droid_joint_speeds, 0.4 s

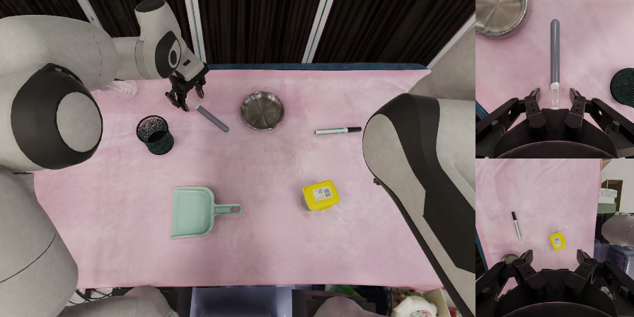R joints 0 -40 -1 -153 1 113 45, 336 -248 305, 0 2 -100, -100 0 0, 85. L joints 15 41 -20 -102 5 133 78, 619 184 29, -14 -16 -98, -79 61 1, 57. Camera 112 4 850, 36 3 -93, 5 -100 -1

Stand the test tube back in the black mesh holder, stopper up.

[0.00, 0.00, 0.00, 0.00, 0.00, 0.00, 0.00, 0.00, 0.00, 0.00, 0.00, 0.00, 0.00, 0.00, 0.00, 0.33]
